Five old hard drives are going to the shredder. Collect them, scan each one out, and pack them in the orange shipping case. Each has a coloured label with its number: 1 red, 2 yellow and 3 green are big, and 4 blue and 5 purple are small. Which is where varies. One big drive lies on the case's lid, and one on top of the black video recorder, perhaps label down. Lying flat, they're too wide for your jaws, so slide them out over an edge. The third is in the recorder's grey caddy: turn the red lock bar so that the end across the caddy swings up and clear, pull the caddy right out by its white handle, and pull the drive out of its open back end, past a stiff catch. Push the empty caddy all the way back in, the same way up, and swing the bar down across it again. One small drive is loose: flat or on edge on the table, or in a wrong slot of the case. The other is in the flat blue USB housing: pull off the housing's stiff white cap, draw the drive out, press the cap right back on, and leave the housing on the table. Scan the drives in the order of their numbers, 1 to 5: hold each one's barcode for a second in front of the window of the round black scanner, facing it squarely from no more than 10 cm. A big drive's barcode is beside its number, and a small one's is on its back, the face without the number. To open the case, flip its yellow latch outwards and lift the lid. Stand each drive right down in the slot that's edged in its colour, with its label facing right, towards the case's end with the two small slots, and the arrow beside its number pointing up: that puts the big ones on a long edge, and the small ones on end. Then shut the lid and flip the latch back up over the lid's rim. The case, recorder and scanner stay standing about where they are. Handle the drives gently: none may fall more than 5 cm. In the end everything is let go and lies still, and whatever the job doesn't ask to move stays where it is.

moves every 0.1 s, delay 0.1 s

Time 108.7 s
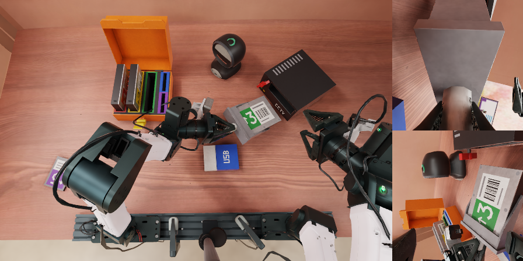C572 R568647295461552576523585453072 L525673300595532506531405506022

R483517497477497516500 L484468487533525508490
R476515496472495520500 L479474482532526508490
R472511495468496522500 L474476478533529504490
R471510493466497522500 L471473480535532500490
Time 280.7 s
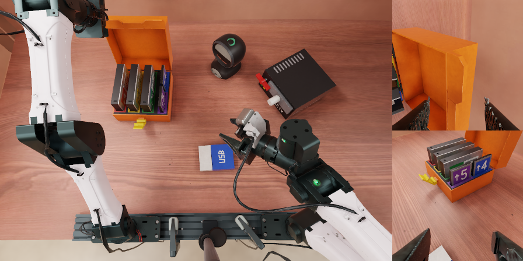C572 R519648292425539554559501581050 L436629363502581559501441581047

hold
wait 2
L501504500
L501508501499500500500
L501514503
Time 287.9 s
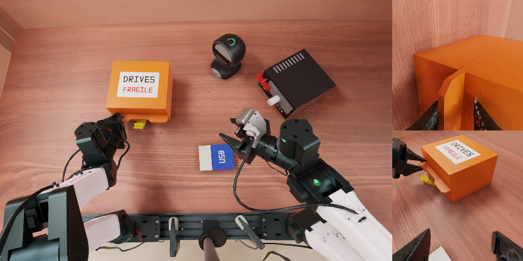C572 R519648292425539554559501581050 L435682313500552585500415552029

L505513499499504499500
L505510498498504498500
L505507498499503499500
L504506498499503499500
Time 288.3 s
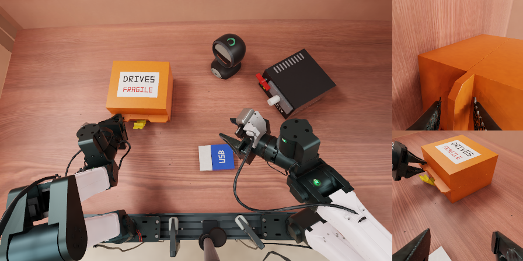C572 R519648292425539554559501581050 L436684313500552586500414552029

L503506498499503499500
L502506498498502499500
L503505498
L502503499
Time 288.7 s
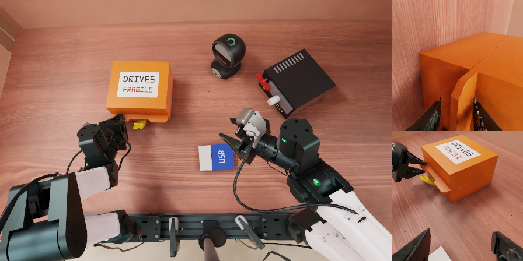C572 R519648292425539554559501581050 L436684313502552585500415552029

L501503499
L500502499
hold
hold
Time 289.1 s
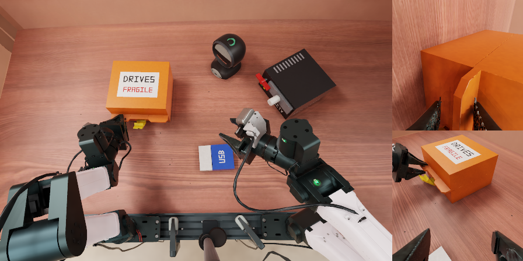C572 R519648292425539554559501581050 L437685313503552585500415552029

hold
L499497494
L499493488
L500485476500500500478
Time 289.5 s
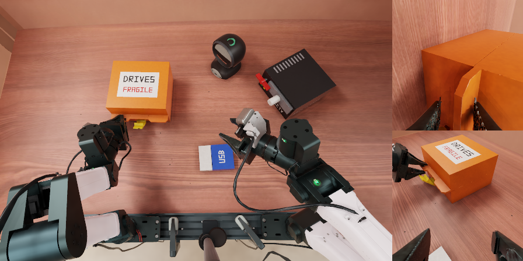C572 R519648292425539554559501581050 L437685311503554584500416554029

L501478468501500500478
L511486470499500501492
L520494479498500502500
L516498490499499503500
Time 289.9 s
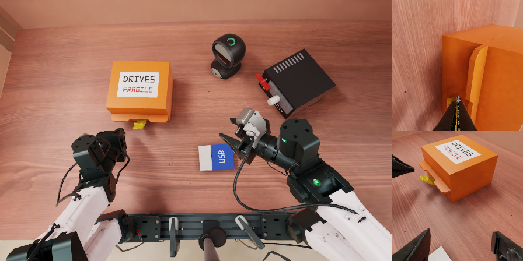C572 R519648292425539554559501581050 L441681301506557582502418557004

L512503493498496502500
L510505495497494502500
L511506494496494502500
L507504495497493501500
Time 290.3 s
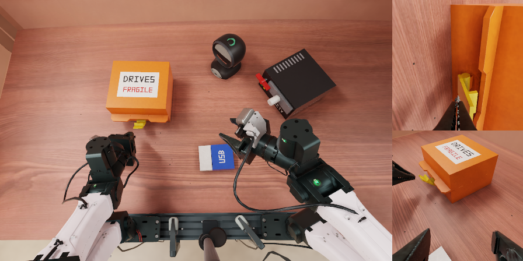C572 R519648292425539554559501581050 L448683299506561579505421561004

L503502497499493501500
L500501498500493501500
L501501498499494501500
L502502498499495501500
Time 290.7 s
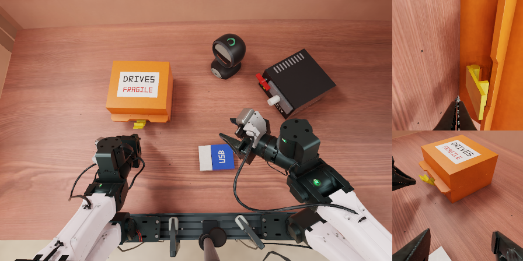C572 R519648292425539554559501581050 L450684298504563578504422563004

L503502498499495501500
L503502499499495501500
L501501499500495500500
L498499500500495500500
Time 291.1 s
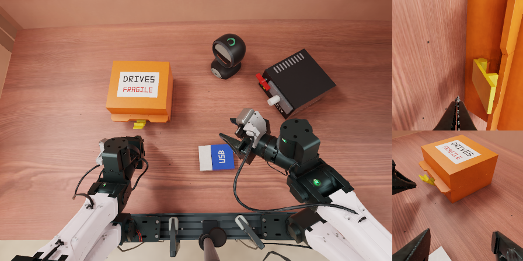C572 R519648292425539554559501581050 L452686297503565576505424564004

L497498500501495500500
L497498501501496500500
L498497502502497500500
L498497502502497500500
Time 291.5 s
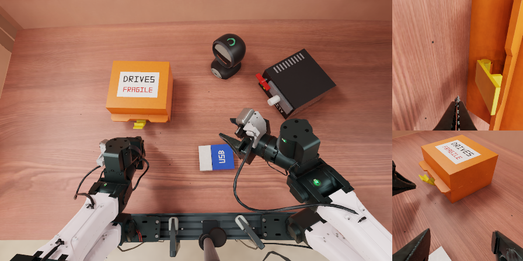C572 R519648292425539554559501581050 L452686297502565576504424565004

L498497501
L498498501
hold
hold
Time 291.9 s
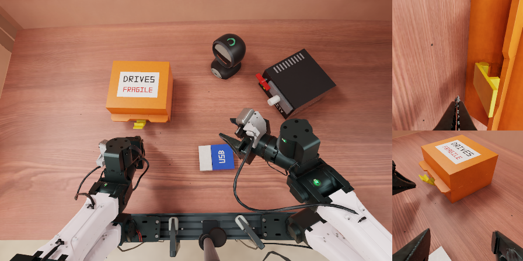C572 R519648292425539554559501581050 L451685297500564577502423564004

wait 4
L500499502
L498498505
L499497510
L500497515499502501500
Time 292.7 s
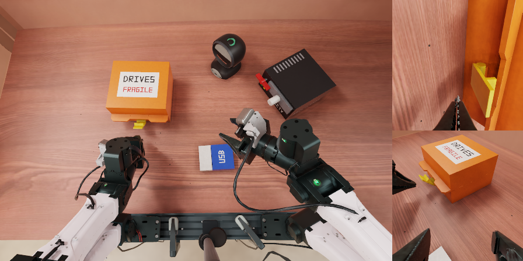C572 R519648292425539554559501581050 L451686297500564577502423564004

L500493518499503501500
L500487521501503500500
L500481521502503500500
L501479519502503500500
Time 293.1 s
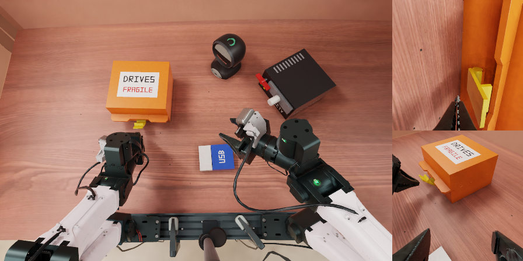C572 R519648292425539554559501581050 L451685301500565576503424565004

L501480519502503500500
L501483519501502500500
L501486519
L501486519
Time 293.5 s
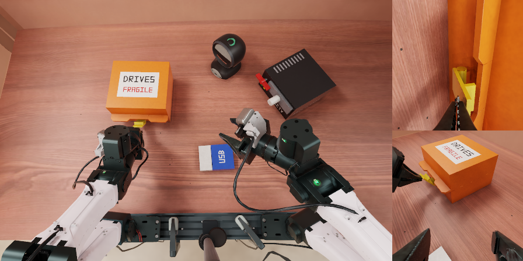C572 R519648292425539554559501581050 L451682304500566575504425566004

L500487518
L500489515
L500489514
L500489515
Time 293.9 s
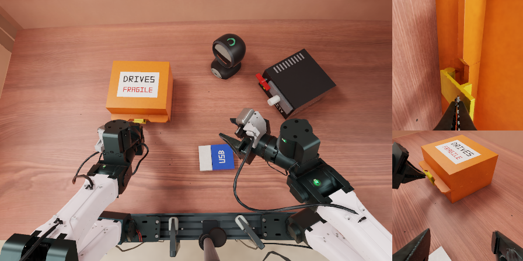C572 R519648292425539554559501581050 L451681307500566575504425566004

L501490514
L503492512
L502493509
L502492509
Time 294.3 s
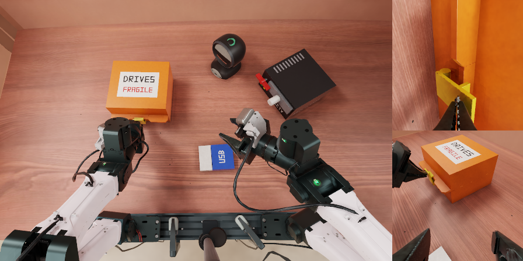C572 R519648292425539554559501581050 L451680308500566575504425566004

L502492509
L502492509
L502492509
L502492509
L502493508
L501495505
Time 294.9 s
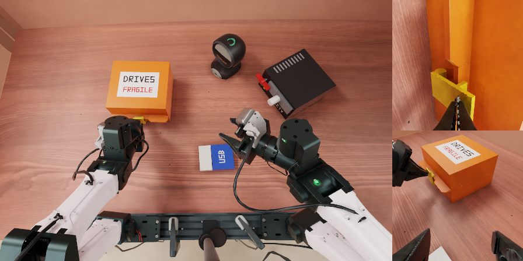C572 R519648292425539554559501581050 L451679309500565576504424565004

L501497503
L501497503
L502497503
L501496500
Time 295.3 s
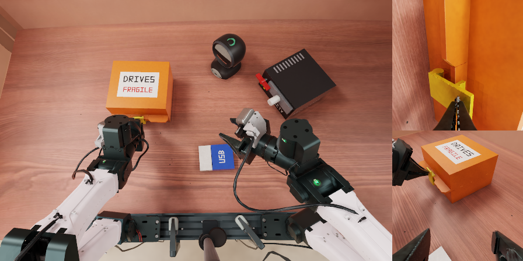C572 R519648292425539554559501581050 L451679309500566575504425566004

L501495498
L501491491501502499540
L500487484501501499540
L499471481504501500526
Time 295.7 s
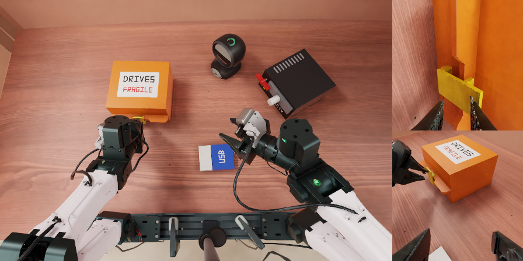C572 R519648292425539554559501581050 L452678307502567574505426567042

L498464477504500500508
L499460475
L499454478503499500500
L499462484503499500500
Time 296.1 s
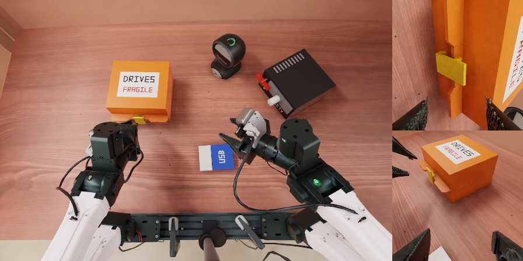C572 R519648292425539554559501581050 L451665298502567574505426567049

L499472489503499500500
L499489493
L499498495
L499502497
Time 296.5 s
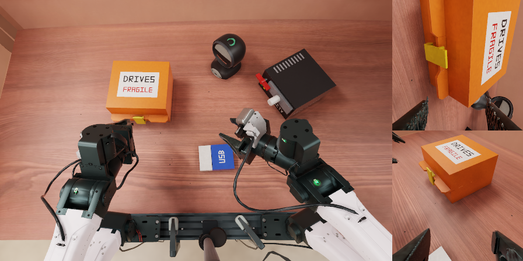C572 R519648292425539554559501581050 L452658296503565576505424564049

L499503496
L499503497
L499503497
L499503497
L498504497
L498504498
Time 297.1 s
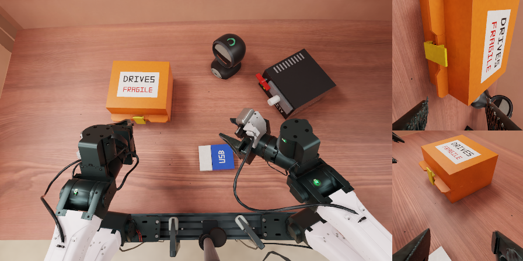C572 R519648292425539554559501581050 L452657296503564576505424564049

L498504498
L499504498
L499504498
L500504499
